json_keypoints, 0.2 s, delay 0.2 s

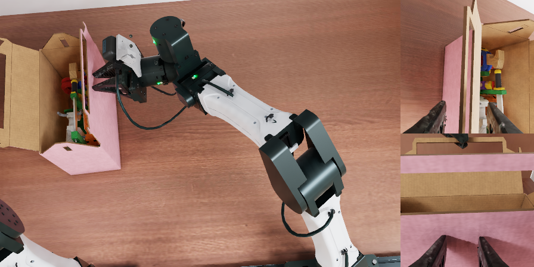R 400 208 232, -1 98 -19, 100 1 -3, 25. L 390 414 273, 54 -37 -76, 8 -88 48, 30. Camera 38 20 909, 33 -1 -94, -7 -100 -1
{"right": {"points": [402.2, 90.7, 255.4, 378.0, 208.2, 233.1, 423.0, 208.7, 231.8]}, "left": {"points": [325.4, 457.7, 363.5, 392.0, 391.8, 284.5, 388.2, 435.8, 260.6]}}

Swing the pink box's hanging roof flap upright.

{"right": {"points": [404.2, 91.3, 255.6, 380.4, 208.9, 233.4, 424.2, 209.4, 232.3]}, "left": {"points": [325.4, 457.6, 363.3, 391.8, 391.9, 283.9, 387.9, 435.7, 260.2]}}
